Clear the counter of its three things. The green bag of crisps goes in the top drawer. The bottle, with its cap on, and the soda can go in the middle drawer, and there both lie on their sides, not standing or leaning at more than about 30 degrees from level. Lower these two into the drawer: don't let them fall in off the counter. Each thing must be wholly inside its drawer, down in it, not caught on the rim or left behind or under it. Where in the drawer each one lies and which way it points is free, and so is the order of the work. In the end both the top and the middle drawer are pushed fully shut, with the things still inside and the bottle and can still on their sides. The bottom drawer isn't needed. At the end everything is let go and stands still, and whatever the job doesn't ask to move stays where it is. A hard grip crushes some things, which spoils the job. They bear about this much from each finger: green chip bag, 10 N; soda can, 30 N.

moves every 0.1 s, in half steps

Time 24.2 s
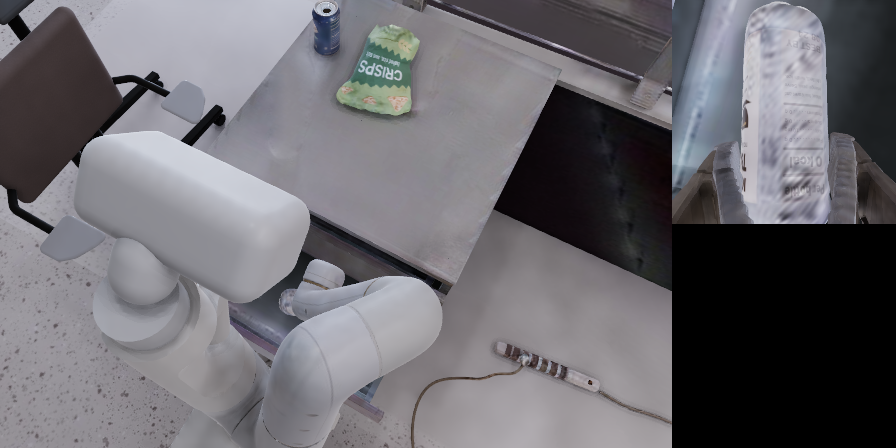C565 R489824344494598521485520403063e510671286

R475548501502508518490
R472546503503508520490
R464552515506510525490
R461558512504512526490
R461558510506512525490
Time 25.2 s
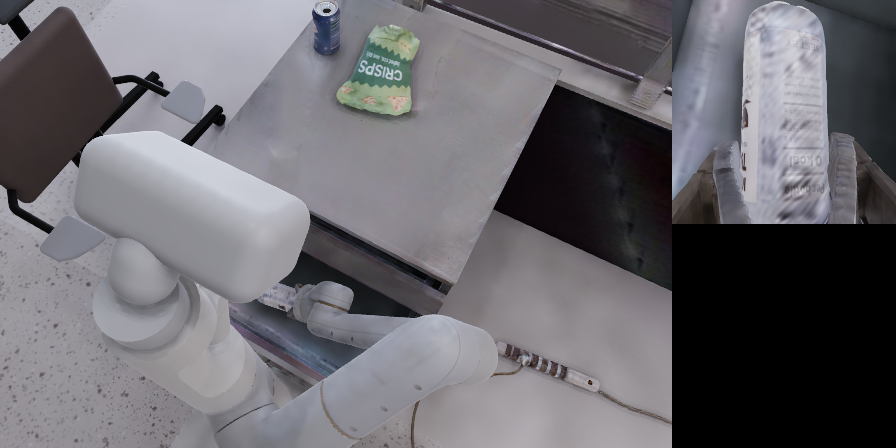C565 R471848354462586535465522409063e547715291

R478538506503508517490
R486534504502506511490
R493528500501504506490
R498524497
R501520497
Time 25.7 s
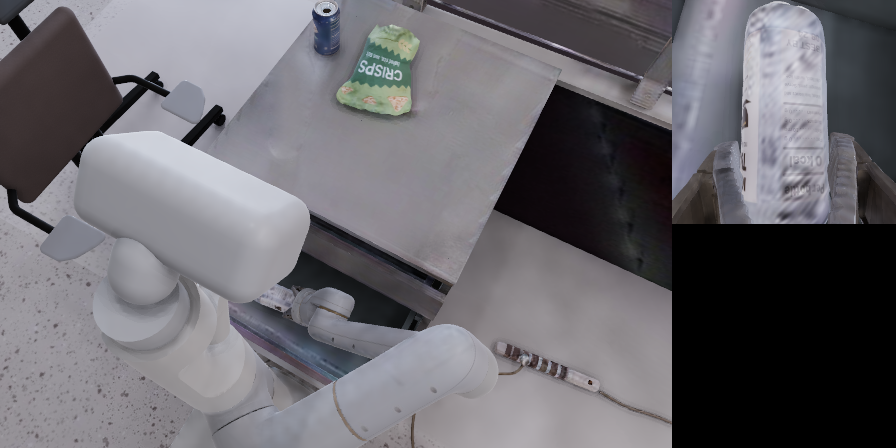C565 R468855355458582538462522410063e553730289

R499516498
R499514498499504503490
R501514497
R502514496
R502514499
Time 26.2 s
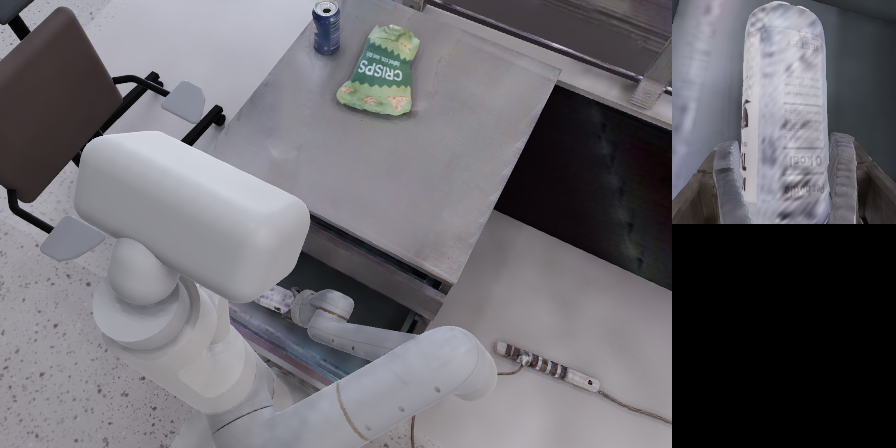C565 R468858355457582538461521410063e555734289

R502508499501502502539
R502504496501502502539
R502502496501502502527
R502502496500502500507
hold
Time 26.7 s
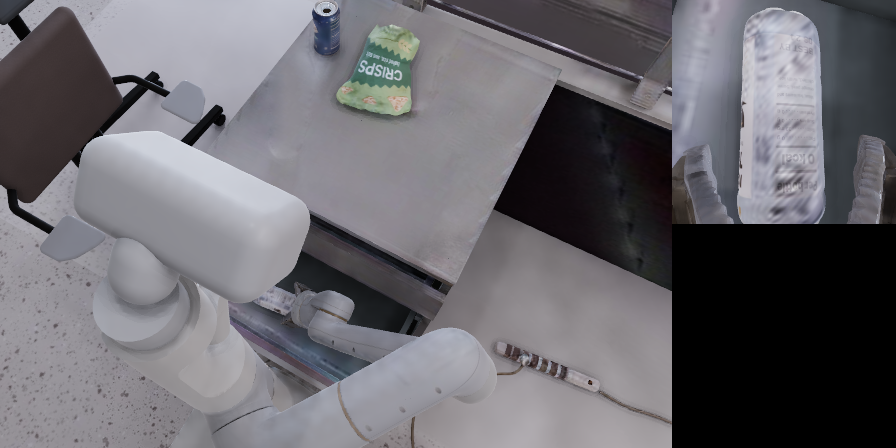C565 R468859355457582539461522411100e555736289

hold
hold
hold
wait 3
R522460482500500500505
R544420464499500498505
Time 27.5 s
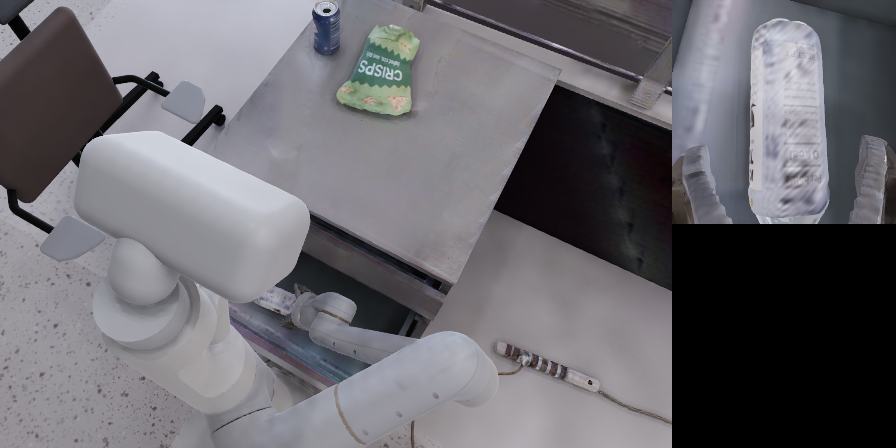C565 R469854352455581538460520411104e552728286

R569410460493498481508
R572412465487496468506
R562416474487492463506
R556424480485490460500
R552428482485488460506
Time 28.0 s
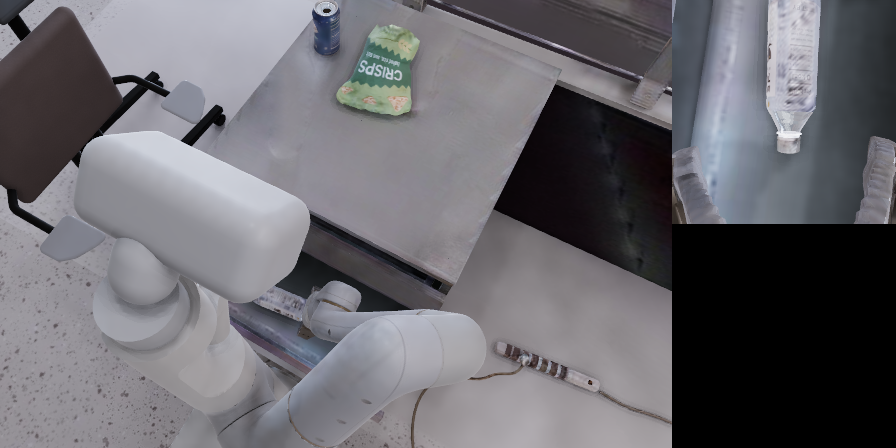C565 R484835341477594524465516408114e526686285

R552426485485488460505
R553420487487488459506
R550416490489486460500
R551404492493484462505
R551396492496482463500
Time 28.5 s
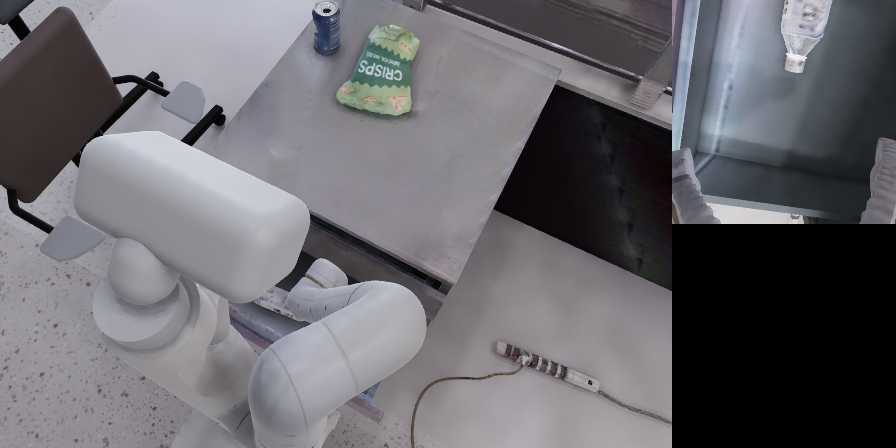C565 R497815334508599510480511403123e498665277

R548386499502480466500
R542382503505478469500
R542380503509478473500
R540380504511476477500
R540378504515476479505
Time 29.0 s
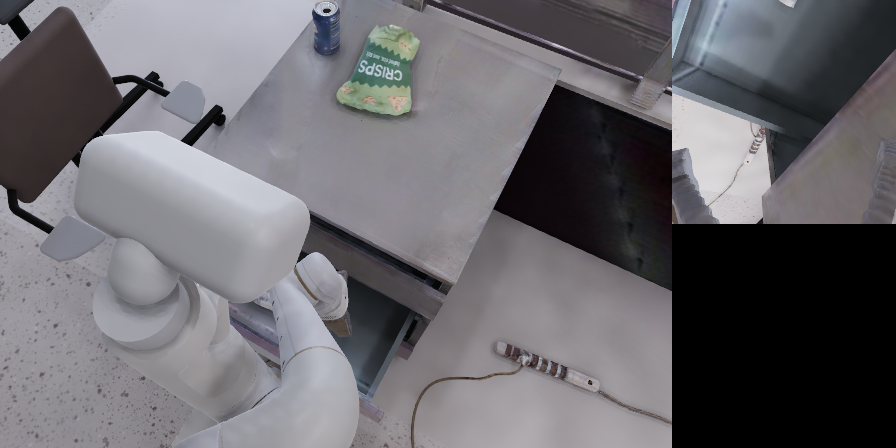C565 R507787333528594518507516402125e472663248

R535378507517474482505
R533376508521472485500
R530376510522470486500
R528378511522470486500
R523380519519470486500
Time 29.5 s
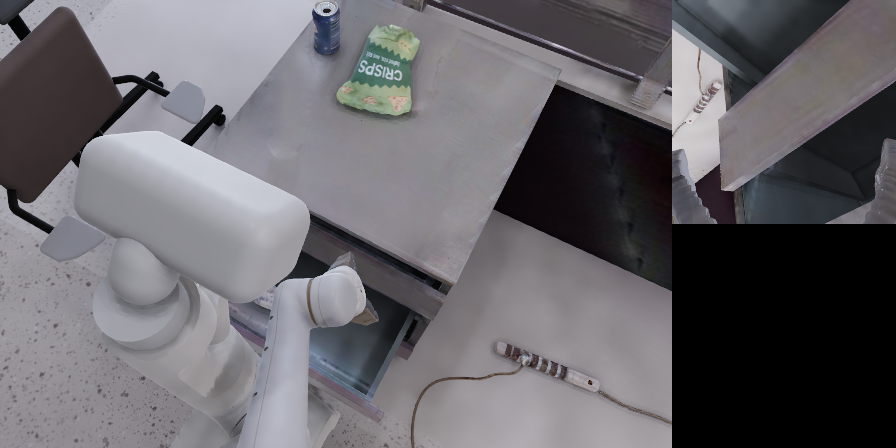C565 R516758334532586540537527411128e454670225

R517384532519468486500
R511388540519466486500
R504396556521468485500
R500402573520468483500
R495428576516474483500
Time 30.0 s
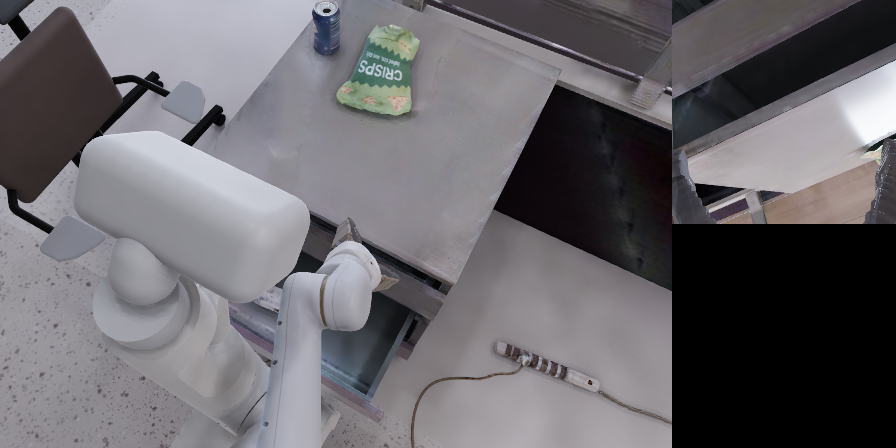C565 R519732346530574561564532430128e458675217

R488450573513482487500
R484464570510484489500
R486476551506488494500
R486486553505490492500
R482486570507490489500
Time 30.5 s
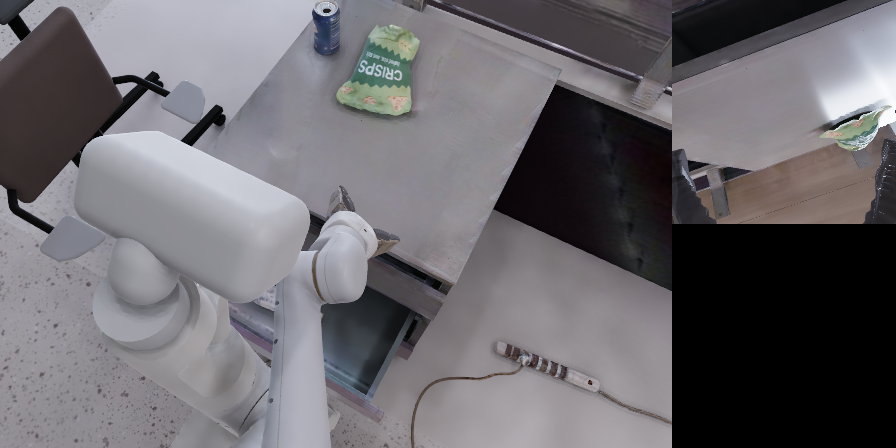C565 R516724361530566569574530439128e463672222

R478488575506490491500
R487494548504494495500e519484531
R488498549504494495500
R481498565506494491500
R478502575505494490500
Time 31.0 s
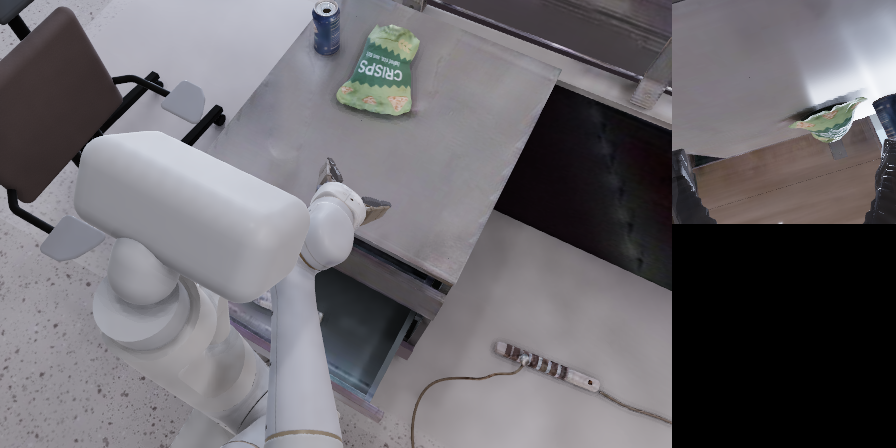C565 R513722377531559574579527445128e468666233

R485504549503496493500
R485504549502496496500
R484500562505496492500
R478504572505494492500
R485506549502496496500
